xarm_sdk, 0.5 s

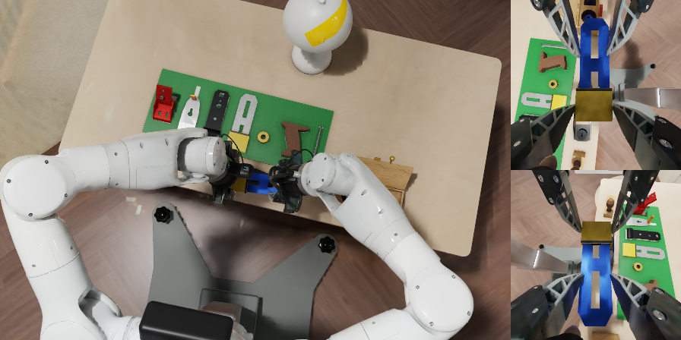R 389 -82 173, -2 50 -87, 100 6 1, 50. L 384 15 173, 2 -25 -97, -100 -6 0, 58. Camera 163 -93 1413, 20 5 -98, 20 -98 -1
right.set_servo_cartesian([388.9, -81.9, 173.3, 179.2, -30.0, 93.9])
right.set_gripper_position(500)
left.set_servo_cartesian([383.6, 14.8, 172.9, -179.8, -14.4, -86.5])
left.set_gripper_position(578)

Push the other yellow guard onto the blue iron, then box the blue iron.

right.set_servo_cartesian([388.5, -82.0, 173.1, 179.2, -30.0, 93.9])
right.set_gripper_position(380)
left.set_servo_cartesian([384.2, 7.6, 172.7, -179.6, -14.5, -86.5])
left.set_gripper_position(461)
